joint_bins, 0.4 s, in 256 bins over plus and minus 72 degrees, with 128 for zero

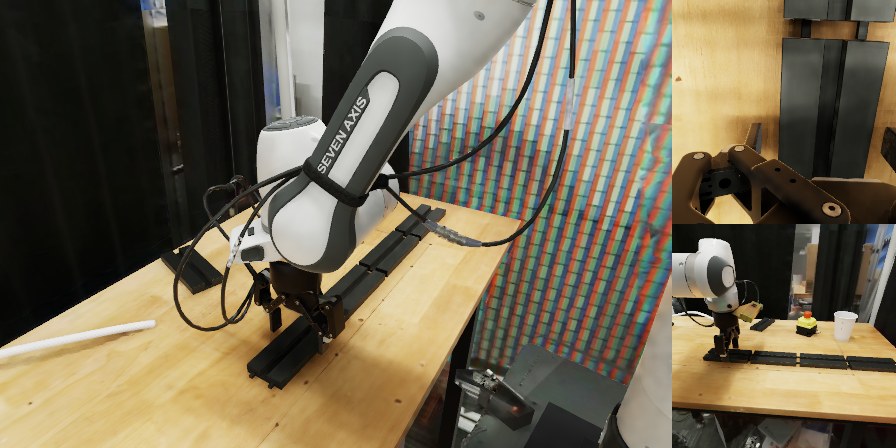R joints 4 10 5 -144 -2 154 -86, 463 78 11, 0 1 -100, -99 -14 0, 88. Camera 66 455 508, 57 -67 -47, -76 -65 0

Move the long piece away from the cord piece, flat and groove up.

129 119 129 129 128 118 131 255
